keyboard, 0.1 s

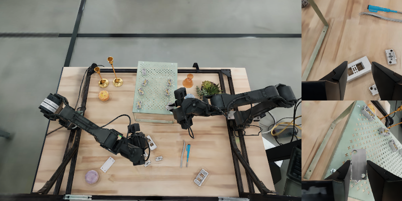R 93 816 339, -69 64 33, -23 -63 75, 20. L -29 904 187, 65 72 23, 18 16 -97, 31. Camera 1022, -1 91 42, 100 1 0

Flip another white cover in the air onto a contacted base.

R> w5 k3 e3 x20 L> a3 f5 s3 k1 q2 j2 x1
